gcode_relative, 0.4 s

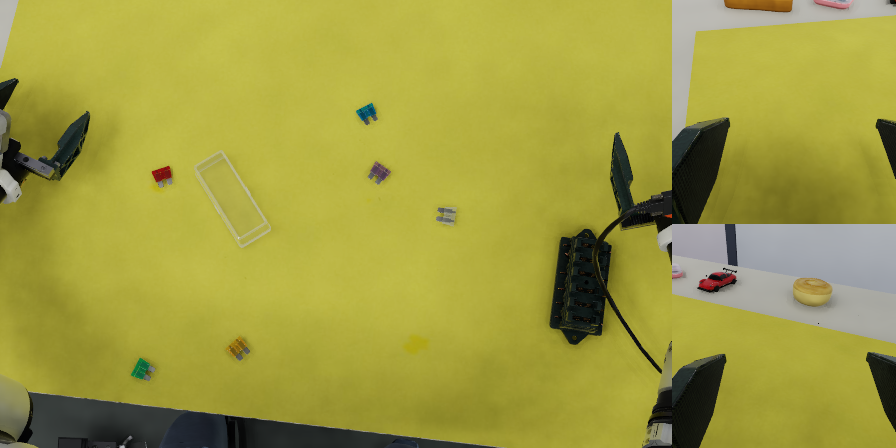R 406 -310 100, 97 23 -12, 24 -97 10, 80. L 410 287 45, 88 -36 -30, -36 -93 6, 80. Camera 106 -26 992, 21 2 -98, 8 -100 0

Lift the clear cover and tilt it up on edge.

T1 G91 G1 X-10.3 Y37.6 Z-4.4 A-1.1 B3.6 C1.9 S79.8
